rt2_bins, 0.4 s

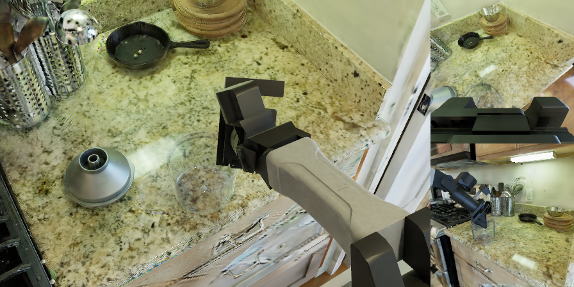R 364 -52 126, 65 -32 -69, -51 -86 -9, 43. Camera -77 254 850, 53 -31 -79, -50 -87 0

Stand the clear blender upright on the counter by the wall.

0 127 126 113 128 134 127 101
